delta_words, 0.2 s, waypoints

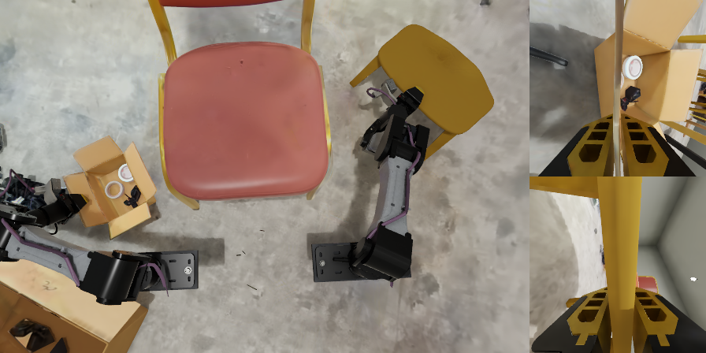R 511 941 457, 71 1 70, 1 -100 1, 16. L -567 1043 114, 43 79 44, 68 -60 41, 5. Camera 1170, 2 98 19, 100 -2 0

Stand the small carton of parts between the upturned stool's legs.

R left 1 up 5 away 1 tipnear 1 close 16 L right 3 up 5 tipaway 2 ccw 1 tipright 2 close 5
